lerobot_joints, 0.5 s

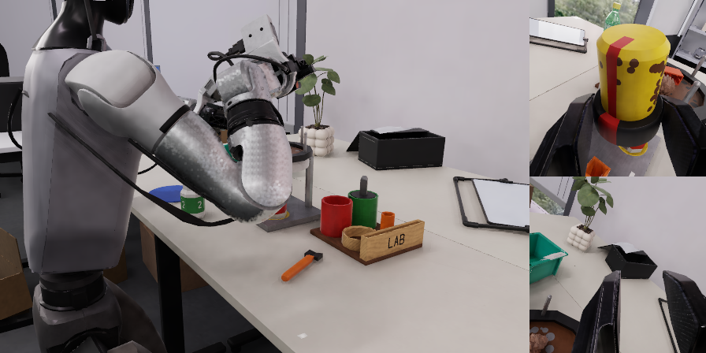R joints -47 -35 10 -47 35 61 1, 329 -14 279, 78 62 2, 54 -70 47, 28. L joints -21 41 17 -9 -42 44 -58, 311 131 163, 50 -85 -14, -81 -52 27, 42. Camera -116 -660 327, 49 82 -29, 86 -51 0
{"right_j1.pos": -47.3, "right_j2.pos": -35.2, "right_j3.pos": 10.4, "right_j4.pos": -47.1, "right_j5.pos": 35.1, "right_j6.pos": 60.5, "right_j7.pos": 0.9, "right_grip.pos": 34, "left_j1.pos": -21.0, "left_j2.pos": 40.5, "left_j3.pos": 16.7, "left_j4.pos": -9.3, "left_j5.pos": -41.9, "left_j6.pos": 43.7, "left_j7.pos": -57.8, "left_grip.pos": 50}

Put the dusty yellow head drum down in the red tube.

{"right_j1.pos": -41.4, "right_j2.pos": -39.2, "right_j3.pos": 31.0, "right_j4.pos": -34.8, "right_j5.pos": 6.6, "right_j6.pos": 20.5, "right_j7.pos": -0.2, "right_grip.pos": 33, "left_j1.pos": -38.4, "left_j2.pos": 41.4, "left_j3.pos": 23.1, "left_j4.pos": 4.9, "left_j5.pos": -59.3, "left_j6.pos": 66.8, "left_j7.pos": -54.5, "left_grip.pos": 0}
